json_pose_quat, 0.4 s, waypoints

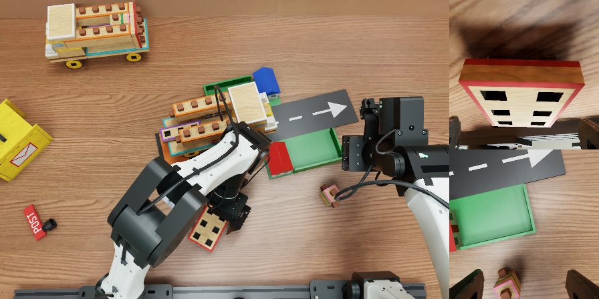R 288 -246 170, 42 0 -91, 0 -100 0, 62. L 169 61 47, -45 27 -85, -49 -87 -1, 86. Camera 31 40 899, 34 -1 -94, -2 -100 0
{"right": {"position": [0.288, -0.246, 0.170], "rotation": [0.001, -0.977, -0.001, -0.214], "gripper": 0.062}, "left": {"position": [0.169, 0.061, 0.047], "rotation": [0.074, -0.931, 0.245, 0.262], "gripper": 0.086}}

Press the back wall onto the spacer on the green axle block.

{"right": {"gripper": 0.061}, "left": {"position": [0.159, 0.065, 0.025], "rotation": [0.065, -0.934, 0.249, 0.247], "gripper": 0.088}}
